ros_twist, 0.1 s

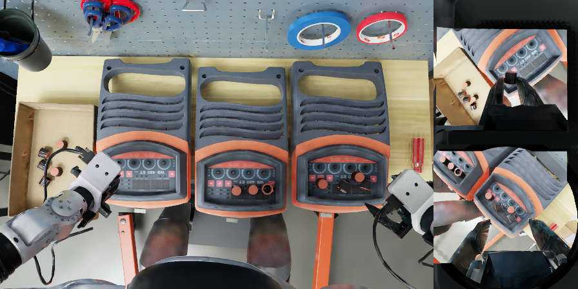R 142 -298 158, 36 39 -85, 73 -69 -1, 69. L 153 224 135, 37 -19 -91, -60 -79 -8, 21. Camera 153 0 855, 10 2 -99, 3 -100 -2

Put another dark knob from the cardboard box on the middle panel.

right_twist: {linear: {x: 0.000, y: 0.000, z: 0.000}, angular: {x: 0.00, y: 0.00, z: 0.00}}
right_gripper: {position: 0.070}
left_twist: {linear: {x: -0.018, y: -0.120, z: -0.002}, angular: {x: -0.04, y: -0.08, z: -0.18}}
left_gripper: {position: 0.017}
